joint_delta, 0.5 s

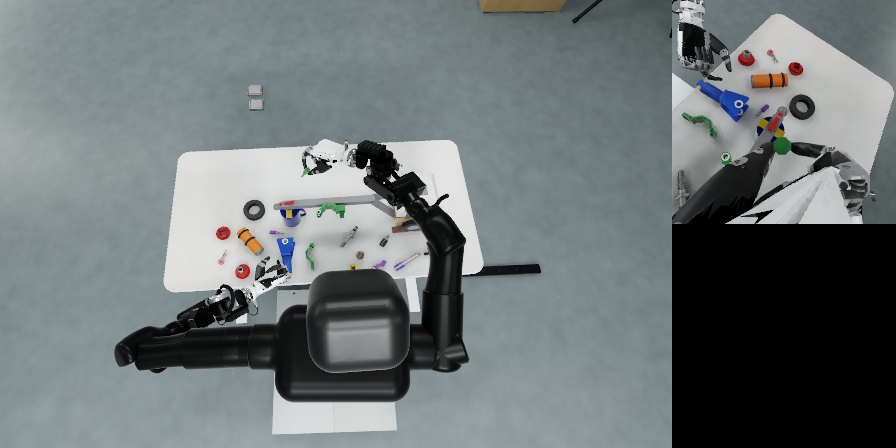R joints 109 -6 -20 44 -35 22 16, 499 104 333, -24 64 -73, 80 55 22, 13, tips -17 124 197, -18 158 214, -29 117 165, -49 121 160, -70 124 156. L joints 6 68 -41 -119 -110 1 10, 284 231 83, 92 3 -39, -20 -82 -53, 27, tips 19 105 206, 21 163 209, 30 114 157, 51 119 153, 72 125 149. Camera 2 26 1207, 35 -1 -94, 0 -100 1

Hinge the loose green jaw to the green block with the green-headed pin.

R500500500500500500500487t500500500i500500500 L499467499484438505480498m500500500
